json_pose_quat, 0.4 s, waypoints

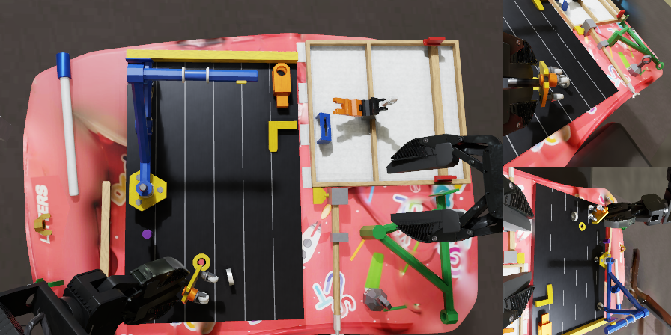R 361 -227 198, -3 76 -65, 100 4 0, 50. L 248 53 85, 17 -68 -71, -79 34 -52, 11. Camera 301 7 858, 14 -8 -99, -1 -100 8
{"right": {"position": [0.361, -0.227, 0.198], "rotation": [0.300, -0.630, -0.655, -0.290], "gripper": 0.050}, "left": {"position": [0.248, 0.053, 0.085], "rotation": [0.094, 0.441, -0.812, 0.370], "gripper": 0.011}}

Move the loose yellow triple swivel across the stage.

{"right": {"position": [0.360, -0.227, 0.198]}, "left": {"position": [0.242, 0.019, 0.095], "rotation": [-0.050, 0.302, -0.889, 0.339], "gripper": 0.000}}
